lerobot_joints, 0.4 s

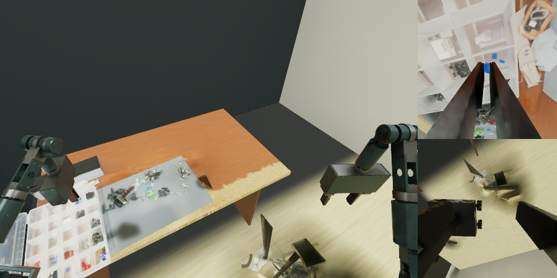R joints -70 72 100 -112 18 134 -5, 472 -423 139, -1 -1 -100, 3 -100 1, 80. L joints -110 -76 97 -94 -16 112 -114, 534 518 54, 0 0 -100, 96 28 0, 6. Torso joints 56. Base. Camera 109 1 725, 75 0 -66, 0 -100 0
{"right_j1.pos": -70.3, "right_j2.pos": 72.1, "right_j3.pos": 99.9, "right_j4.pos": -111.9, "right_j5.pos": 17.6, "right_j6.pos": 133.9, "right_j7.pos": -4.9, "right_grip.pos": 100, "left_j1.pos": -110.1, "left_j2.pos": -76.4, "left_j3.pos": 96.7, "left_j4.pos": -93.8, "left_j5.pos": -16.0, "left_j6.pos": 112.1, "left_j7.pos": -114.4, "left_grip.pos": 8, "t1.pos": 56.0, "forward.pos": 0.0, "left.pos": 0.0, "turn_left.pos": 0.0}

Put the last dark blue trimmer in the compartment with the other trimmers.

{"right_j1.pos": -70.3, "right_j2.pos": 72.1, "right_j3.pos": 99.9, "right_j4.pos": -111.9, "right_j5.pos": 17.6, "right_j6.pos": 133.9, "right_j7.pos": -4.9, "right_grip.pos": 100, "left_j1.pos": -109.1, "left_j2.pos": -76.8, "left_j3.pos": 97.2, "left_j4.pos": -91.1, "left_j5.pos": -15.5, "left_j6.pos": 108.4, "left_j7.pos": -114.1, "left_grip.pos": 0, "t1.pos": 56.0, "forward.pos": 0.0, "left.pos": 0.0, "turn_left.pos": 0.0}
